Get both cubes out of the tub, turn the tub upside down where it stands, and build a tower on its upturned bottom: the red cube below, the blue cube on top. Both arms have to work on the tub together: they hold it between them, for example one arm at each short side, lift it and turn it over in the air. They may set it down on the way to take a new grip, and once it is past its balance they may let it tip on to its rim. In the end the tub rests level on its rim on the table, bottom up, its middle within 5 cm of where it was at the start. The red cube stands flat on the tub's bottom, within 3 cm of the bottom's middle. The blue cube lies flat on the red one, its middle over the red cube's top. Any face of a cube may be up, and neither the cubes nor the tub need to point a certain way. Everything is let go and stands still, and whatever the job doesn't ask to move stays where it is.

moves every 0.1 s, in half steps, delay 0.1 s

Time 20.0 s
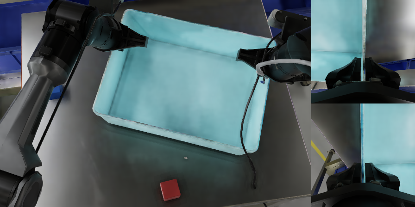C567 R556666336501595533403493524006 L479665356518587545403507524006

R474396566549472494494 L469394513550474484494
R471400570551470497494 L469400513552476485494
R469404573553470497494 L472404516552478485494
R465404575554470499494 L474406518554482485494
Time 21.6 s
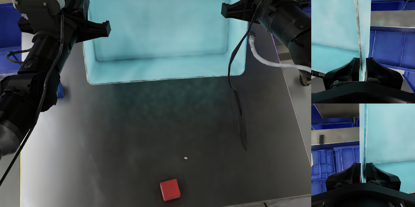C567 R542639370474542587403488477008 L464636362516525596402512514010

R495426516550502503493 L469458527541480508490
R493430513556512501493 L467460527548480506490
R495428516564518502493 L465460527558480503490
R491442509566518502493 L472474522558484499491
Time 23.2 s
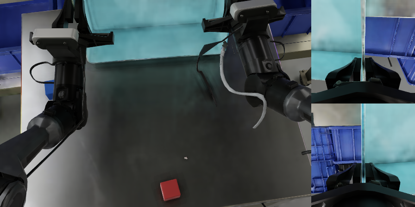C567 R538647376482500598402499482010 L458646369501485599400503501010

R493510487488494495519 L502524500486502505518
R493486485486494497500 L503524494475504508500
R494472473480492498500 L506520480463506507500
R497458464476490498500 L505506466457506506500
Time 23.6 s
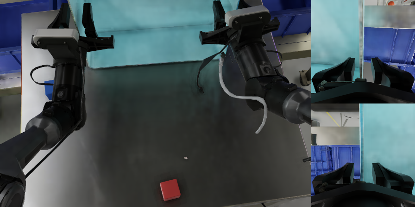C567 R536658374479517596402500479032 L459652368503496600400503503031

R501448466476488500500 L507498467457510504500
R503446472476486502500 L511496471455514504500
R505438486480488504500 L510494481460516502500
R508432497482490504500 L505484490464518501500
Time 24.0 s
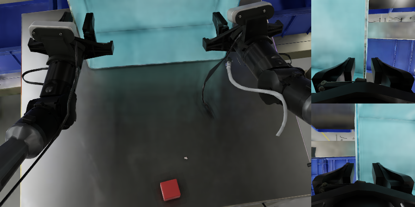C567 R536659368473539588404496472032 L461653363509523597400505508031

R510430503486496503500 L496478498470514499500
R514430505490502501500 L490476499474510498500
R512434505492510499500 L486482501476504502500
R512436505492514497500 L486486501478498504500
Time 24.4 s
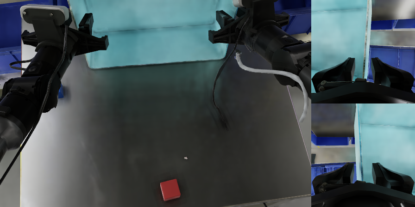C567 R537657367471553579405493470032 L460651361516541590401509513031

R508440503490518495500 L484490499473490508500
R500444498489516491500 L480490496471480509500
R493454491483510492500 L489492493465482513500
R491462489477506492500 L499500490461486514500
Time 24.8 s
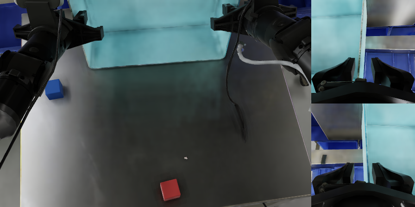C567 R540653367483564575402496480032 L457649361509555583400508506031

R489462491475502492500 L507504491457494512500
R487460493474500494500 L511506493457498510500
R486452501484500497500 L510498503469502507500
R485448509494498501500 L509490513482502504500
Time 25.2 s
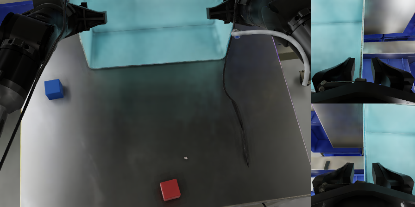C567 R540651367489577563401499484032 L458646360502571570400504499031

R489452507 L505494511490502503500
R492458503506498503500 L501502506494502503500
R492464499508498503500 L500506502496502504500
R494464499508498503500 L500506502
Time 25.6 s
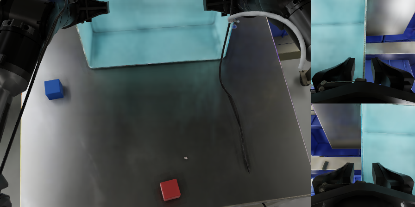C567 R538650368489579560401499484032 L459644361502575566400504499031

R494464499508498503500 L500506502
R496462500508498503500 L500506500
R496468498508498503500 L500506500
R498474498506498503500
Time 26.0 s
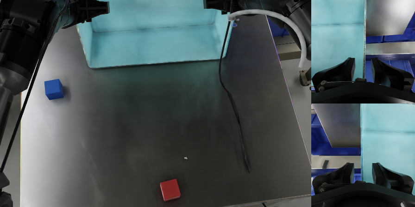C567 R538648368489579560401499484032 L459645362502576565400504499031

R498480498
R498486500
R498492500
R498494500
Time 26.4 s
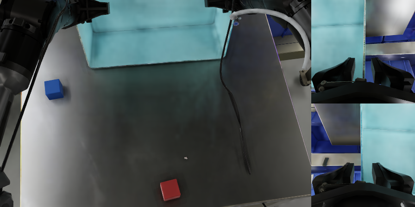C567 R538646368488578562401498483032 L459645362502576565400503500031

R498496502
hold
hold
hold
R500498504502500500468 L500498502502502500468
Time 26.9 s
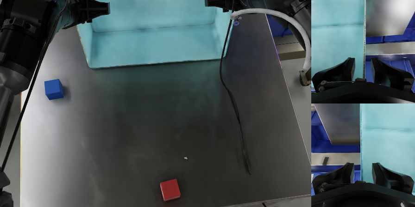C567 R538646368488578562401498483032 L459645362502576565400503500031

R499496506504502500468 L500496502504502500468
R501474506514502503482 L501470508514502499483
R501452506522504506494 L507448513522504498494
R503426494535502509494 L514422503538506498494
